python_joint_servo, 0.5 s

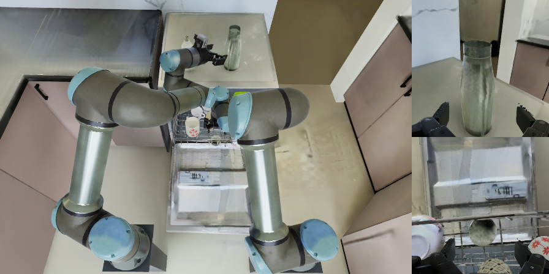R joints 103 -41 96 -146 -91 18, 594 -34 -843, -1 0 -100, 8 100 0, 80. L joints 64 -49 88 -196 -107 -172, 790 -29 -475, 65 -66 -39, -71 -70 0, 88. Camera -123 40 305, 51 -1 -86, 0 -100 2
right.servo_j([1.792, -0.712, 1.681, -2.543, -1.580, 0.316])
right.gripper.move(0.080)
left.servo_j([1.109, -0.847, 1.540, -3.420, -1.869, -3.003])
left.gripper.move(0.088)

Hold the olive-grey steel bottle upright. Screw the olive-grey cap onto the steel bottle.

right.servo_j([1.788, -0.560, 1.632, -2.648, -1.580, 0.322])
right.gripper.move(0.076)
left.servo_j([1.096, -0.735, 1.371, -3.365, -1.857, -3.009])
